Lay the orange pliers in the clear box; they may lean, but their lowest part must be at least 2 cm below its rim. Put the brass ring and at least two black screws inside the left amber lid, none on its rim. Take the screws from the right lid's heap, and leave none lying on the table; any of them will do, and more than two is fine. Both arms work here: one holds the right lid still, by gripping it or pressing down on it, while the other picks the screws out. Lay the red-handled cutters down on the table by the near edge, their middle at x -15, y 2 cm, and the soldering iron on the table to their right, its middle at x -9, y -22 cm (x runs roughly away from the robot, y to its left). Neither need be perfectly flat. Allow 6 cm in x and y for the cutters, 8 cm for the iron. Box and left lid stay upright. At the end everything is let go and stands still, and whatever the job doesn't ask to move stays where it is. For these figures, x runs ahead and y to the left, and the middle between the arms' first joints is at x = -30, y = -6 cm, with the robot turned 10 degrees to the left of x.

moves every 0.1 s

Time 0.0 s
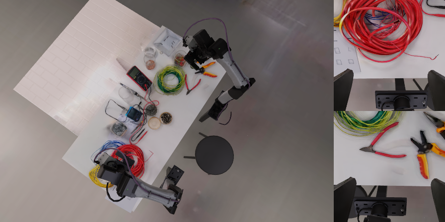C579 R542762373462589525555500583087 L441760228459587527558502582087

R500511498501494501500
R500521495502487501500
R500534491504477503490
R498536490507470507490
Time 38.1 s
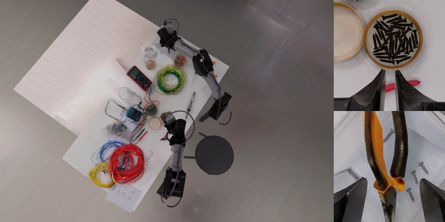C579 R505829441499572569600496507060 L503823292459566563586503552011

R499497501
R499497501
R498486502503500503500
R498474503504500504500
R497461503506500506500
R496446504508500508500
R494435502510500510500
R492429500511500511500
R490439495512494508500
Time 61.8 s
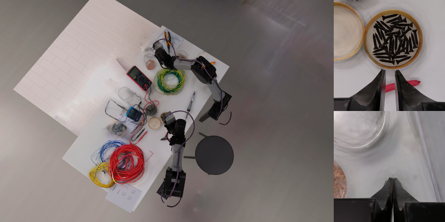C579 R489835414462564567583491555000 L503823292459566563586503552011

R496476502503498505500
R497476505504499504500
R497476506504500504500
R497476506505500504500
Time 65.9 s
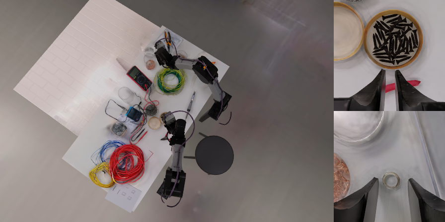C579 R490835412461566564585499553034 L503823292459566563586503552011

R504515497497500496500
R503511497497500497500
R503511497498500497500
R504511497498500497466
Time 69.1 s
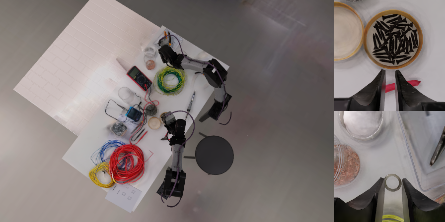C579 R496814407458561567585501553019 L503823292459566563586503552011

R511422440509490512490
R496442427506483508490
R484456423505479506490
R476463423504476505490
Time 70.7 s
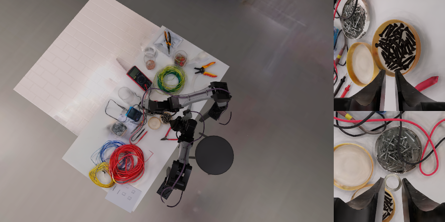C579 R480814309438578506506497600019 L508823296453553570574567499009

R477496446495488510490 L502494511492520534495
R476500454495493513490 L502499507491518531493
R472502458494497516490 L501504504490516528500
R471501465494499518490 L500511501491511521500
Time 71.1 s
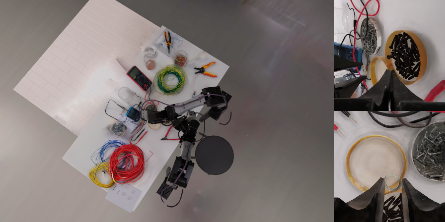C579 R480826296442581500496496600019 L509823298453547575552583480000

R473501470494501517490 L498517499492506515500
R472488479494502518490 L498516497494503509500
R471474485494502518490 L499511496496501506500
R472466489493502518490 L499505497499500504500
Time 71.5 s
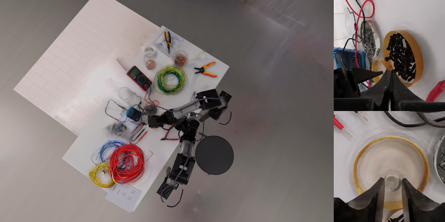C579 R480833292442581500495496600019 L509827298453547574544586474000

R473464490494502518490 L499504497499500503500
R475465491494502517490 L500504497499500503500
R477466491494502516490 L499505497499500503500
R479468492495501514490 L500505497
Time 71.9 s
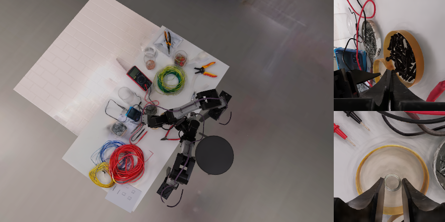C579 R477832292438579500497498600019 L509827298452547574543586474000

R482470492495500513490 L499505497
R486473493496500511490 L499502498
R489478495497500509490
R493487497498500505490
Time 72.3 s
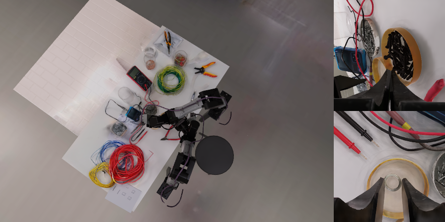C579 R474825290431572498497501600019 L509828298451546574542587473000

R497497499
R500503501
R501503501
R501503501
R501503501
R501503501
R501503500
R501503500
R501503500
R501503501
R501510501501500498490 L503503500
R501517501502500496490 L505507499499500500500
R502522501502500495490 L505506499
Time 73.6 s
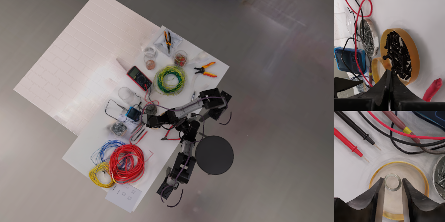C579 R473825290430571497497501600019 L510828297452547574541587472000

R502527502502500494490 L503505500
R503529502502500493490
R503528502502500494490
R502521501502500495490
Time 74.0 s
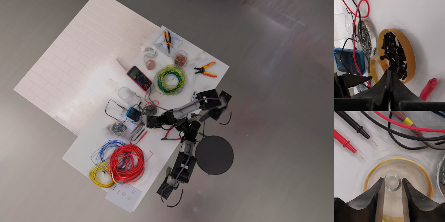C579 R474831290434575499498500600019 L510829297452547574541587471000

R501515501501500497490
R500510501 L499506500498499500500
R500509501 L499511499497499501500
R500509501 L498514499496499501500
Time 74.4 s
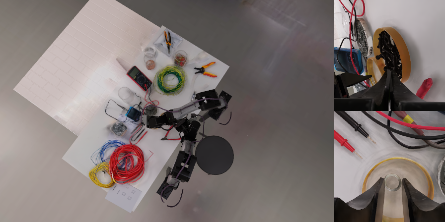C579 R474832290434575499498499600019 L510832296451548573540586469000

R500509501 L498515499495499501500
R500508500501500498514 L498514498495500500500
R499506500501500499508 L498513497495501499500
R499501500500500500506 L499511498495501498500
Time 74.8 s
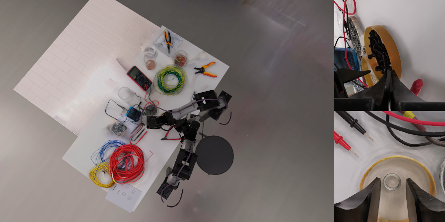C579 R475835291436577499497499600028 L509834296450550571539586467000

R498498500 L500511498495501498500
R498497499 L501511498495501498500
R498497499 L501511498495501498500
R498497499 L501511498495501498500
R498497500 L500511498495501498500
R498497499 L501511497495501498500
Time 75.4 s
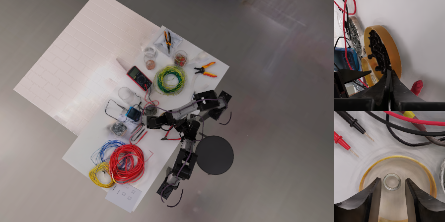C579 R475835291436577499497499600027 L509835296450549571539586467000

R498497499 L500510497496501498500
R498497499 L501510497496501498500
R498497500 L501509497497501498500
R498498500 L501509497497501498500
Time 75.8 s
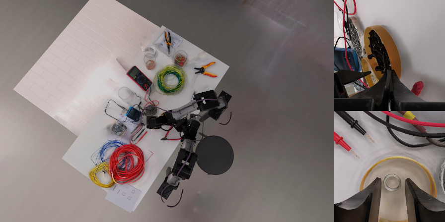C579 R475834290435576499497499600027 L509835296449550570539586467000

R499498500 L501509496497502498500
L501509496497502498500
L501509496497502498500
L501509496497502498500
L501509496497502498500
L501509496497502498500
R500488500 L500512495495502498500
R500477500 L500514493494501499500
R506469501500502497500 L500514493494501499500
R516466504500505493500 L500514493494501499500
R530473508499509488495 L500514493494502499500
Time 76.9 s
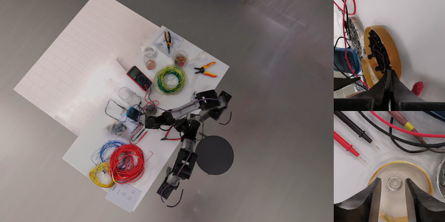C579 R473827290436576499500500600027 L509835296449550570538586467000

R541483512499513483495 L500514493495502498500
R552495515499517478494 L500514493495502498500
R559501517499519475500 L500514493495502498500
R563503517499521473494 L500514493495502499500
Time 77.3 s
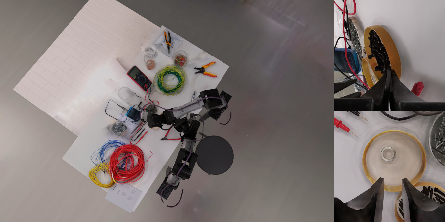C579 R483826292449586505514502599020 L509835296449550570538586467000

R564501517498522473495 L500514493495502499500
R551505515499517479500 L500514493494502498500
R541512512500511485500 L500514493495502498500
R530509508500506490500 L500514493495502499500
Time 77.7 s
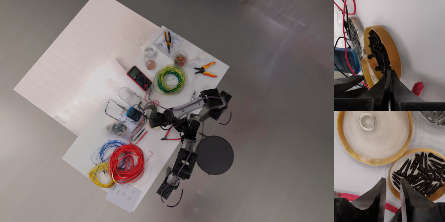C579 R492828294463593510528501596016 L509835296449550570538586467000

R526507507501504491500 L500514493494502499500
R523504506501502492500 L500514493495502498500
R522503506501502493500 L500514493495502498500
R521503506501501493500 L500514493494502499500
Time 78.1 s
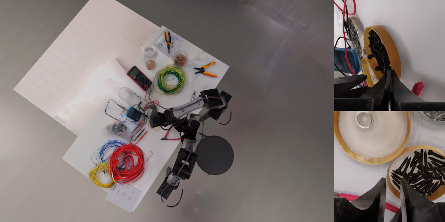C579 R493828294464593510530501595016 L509835296449550570538586467000

R521503506501501493500 L500514493494502499500
R520502506501500493500 L500514493495502499500
R515500504501500495500 L500514493495502499500
R509499502500500497500 L500514493494502499500
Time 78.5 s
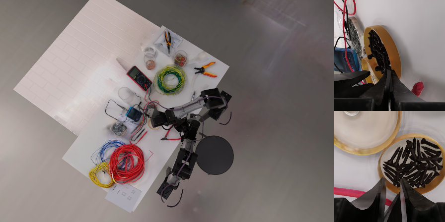C579 R497829295469594512531499595016 L509835296449550570538586467000

R505500501 L500514493495502498500
R503501500 L500514493495502499500
L500514492494502499500
L500514492494502499500
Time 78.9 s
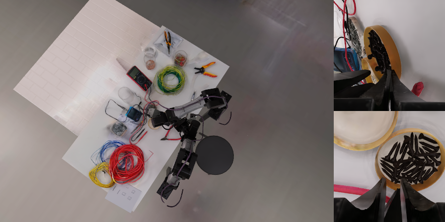C579 R498829295470595512531498595016 L509835296449550570538586467000

L500514492494502499500
L500514492494502499500
R498501502 L500514493495502499500
R497502503 L500514492494502499500
R497502503 L500514492494502499500
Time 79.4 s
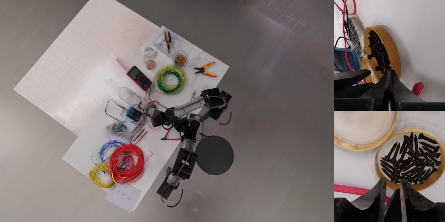C579 R498829296470595511531499595016 L509835296449550570538586467000

R497501502 L500514492494502499500
R497501501 L500514493494502499500
R497501500 L500514492494502499500
R497501500 L500514492494502499500
R497501500 L500514492495502499500
R497506500 L500514492494502499500
R497512500 L500514492494502499500
R499517500 L500514492495502499500
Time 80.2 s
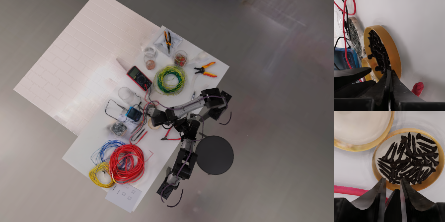C579 R499830296471595512532498595016 L509835296449550570538586467000

R498520500500499500500 L500514492494502499500
R495516499 L500514492494502499500
R493513498 L500514492494502499500
R494512498 L500514492495502499500
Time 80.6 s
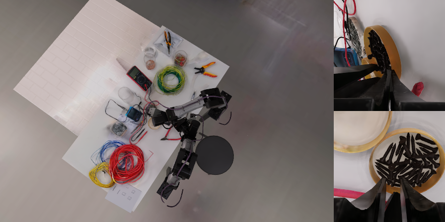C579 R499831296471595511532499595016 L509835296449550570538586467000

R495512499 L500514492494502499500
R496512499 L500514492494502499500
R497512499 L500514492494502499500
R498511499 L500514492494502499500
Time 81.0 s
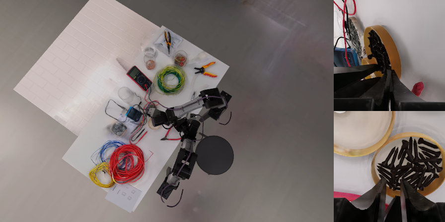C579 R498833296470595511532499595016 L509835296449550570538586467000

R499508500 L500514492495502499500
R499504500 L500514492494502499500
L500514492494502499500
R500500500500500500484 L500514492494502499500
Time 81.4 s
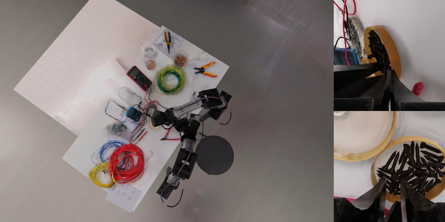C579 R498834296470595511531499595011 L509835296449550570538586467000

R501500500501500499484 L500514492494502499500
R501500500501500499495 L500514492494502499500
L500514492494502499500
L500514492494502499500
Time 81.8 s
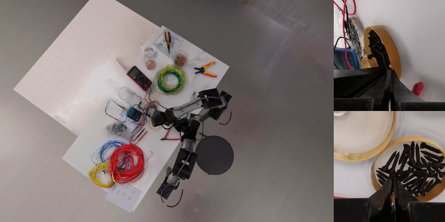C579 R498834296470595511531499595002 L509835296449550570539586467000

L500514492495502499500
R499493500500500501499 L500514492494502499500
R497486499499500504499 L500514492494502499500
R494478498498500506499 L500514492494502499500
R493471498498500508499 L500514492494502499500
R492462497497500510499 L500514492494502499500
R490453497496500513499 L500514492495502499500
R491457497496500512499 L500514492495502499500
R493467498497500509499 L500514492494502499500
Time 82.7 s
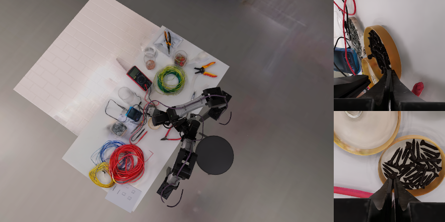C579 R496827296464593509531503595002 L509835296449550570539586467000

R496478499498500506499 L500514492494502499500
R497482499499500504499 L500514492494502499500
R497482499499500504499 L500514492494502499500
R497482499499500504499 L500514492494502499500
R497482499499500504499 L500514492494502499500
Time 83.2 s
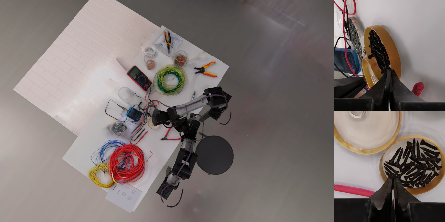C579 R496826295462592508531504595002 L509835296449550570539586467000

R497484499499500504499 L500514492494502499500
R498490499 L500514492494502499500
R498496500 L500514492495502499500
L500514492494502499500
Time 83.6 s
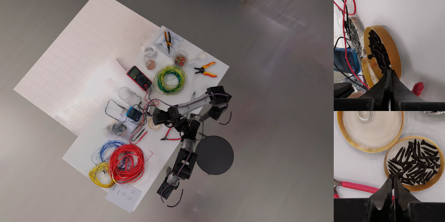C579 R495822295459591507531506595002 L509835296449550570539586467000

L500514492494502499500
L500514492494502499500
R500502500 L500514492494502499500
R500502500 L500514492495502499500
R500502500 L500514492495502499500
R500502500 L500514492494502499500
R500502500 L500514492494502499500
R500502500 L500514492495502499500
R500502500 L500514492494502499500
R489502500500500501499 L500514492494502499500
R477503500499500503499 L500514492494502499500
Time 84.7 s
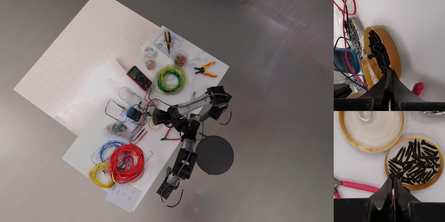C579 R495822295459591507531506595002 L509835296449550570539586467000

R462505499499500504499 L500514492495502499500
R453510501499500505499 L500514492495502499500
R458515501499500504499 L500514492494502499500
R467519501 L500514492494502499500
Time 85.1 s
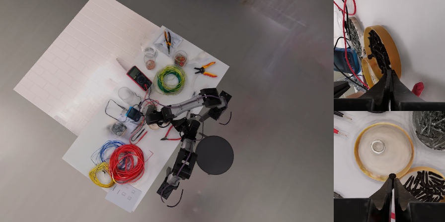C579 R483823295456590508530507595002 L509835296449550570539586467000

R480522500499500500499 L500514492494502499500
R487525499499500498499 L500514492494502499500
R492526500499500497499 L500514492494502499500
R495527500499500497499 L500514492494502499500
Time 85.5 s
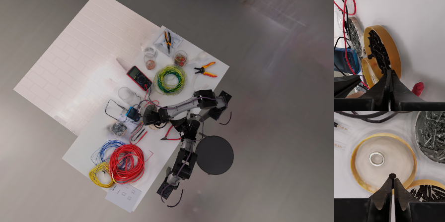C579 R480828295459591509530505595002 L509835296449550570539586467000

R495521500 L500514492495502499500
R495514499 L500514492495502499500
R494510499 L500514492494502499500
R493509499 L500514492494502499500
R493509499498500501514 L500514492494502499500
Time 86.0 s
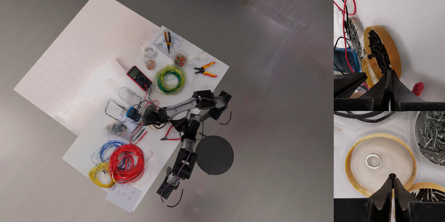C579 R481831295461591509531504595003 L509835296449550570539586467000

R494509499498500501514 L500514492494502499500
R495508499498500501511 L500514492494502499500
R497505499 L500514492494502499500
R499503499 L500514492494502499500
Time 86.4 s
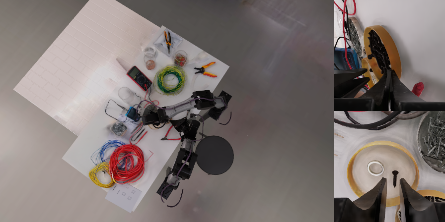C579 R479832295459591508531506595015 L509835296449550570539586467000

R501503499 L500514492494502499500
R503504500 L500514492494502499500
R503504501 L500514492494502499500
R504503501 L500514492494502499500
R504503501 L500514492494502499500
R503503501 L500514492495502499500
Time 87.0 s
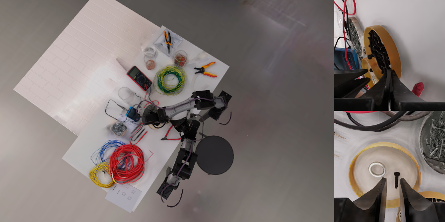C579 R479833295459591507530506595015 L509835296449550570539586467000

R503502501 L500514492494502499500
R502501501 L500514492494502499500
R502501500 L500514492495502499500
L500514492494502499500
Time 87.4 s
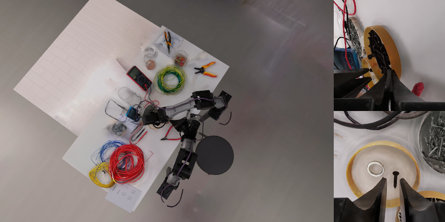C579 R479833295460591507531506595015 L509835296449550570539586467000

L500514492494502499500
L500514492494502499500
L500514492494502499500
L500514492495502499500
R500489500 L500514492494502499500
R500478500 L500514492494502499500
R505471503501496498500 L500514492494502499500
R508464505501491498500 L500514492494502499500
R517468509502482497500 L500514492495502499500
